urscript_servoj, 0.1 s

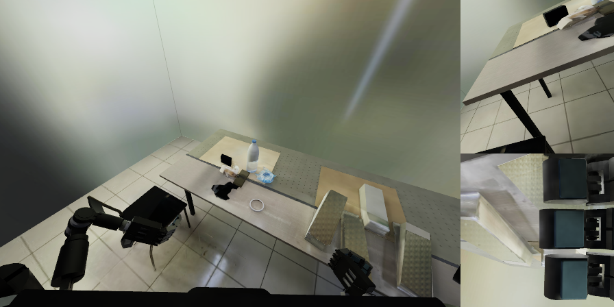R joints 70 -41 -139 -66 86 -57 -99, 276 -594 38, 5 -94 -34, -95 6 -31, 0, tips -116 -75 121, -79 -72 106, -56 -90 107, -35 -108 99. L joints -76 -67 -141 87 -69 -111 -2, 471 400 117, 90 27 -34, 28 -96 -2, 114, tips -111 42 144, -161 174 130, -136 197 129, -109 216 121. Torso joints 164. Base. Camera 38 0 904, 79 1 -61, 1 -100 1
servoj([1.2183, -0.7078, -2.4288, -1.1571, 1.5046, -0.9961, -1.7294]) # right
rq_move(255) # right
set_thumb([-0.116, -0.075, 0.121]) # right
set_index([-0.079, -0.072, 0.106]) # right
set_middle([-0.056, -0.090, 0.107]) # right
set_ring([-0.035, -0.108, 0.099]) # right
servoj([-1.3179, -1.1723, -2.4545, 1.5224, -1.1992, -1.9331, -0.0363]) # left
rq_move(0) # left
set_thumb([-0.111, 0.042, 0.144]) # left
set_index([-0.161, 0.174, 0.130]) # left
set_middle([-0.136, 0.197, 0.129]) # left
set_ring([-0.109, 0.216, 0.121]) # left
set_torso([0.164])
set_base([0.000, 0.000, 0.0000])

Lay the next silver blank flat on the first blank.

servoj([1.2177, -0.7078, -2.4274, -1.1581, 1.5061, -0.9960, -1.7316]) # right
set_middle([-0.055, -0.089, 0.106]) # right
set_thumb([-0.112, 0.041, 0.144]) # left
set_ring([-0.109, 0.215, 0.121]) # left
set_base([0.000, 0.000, 0.0003])
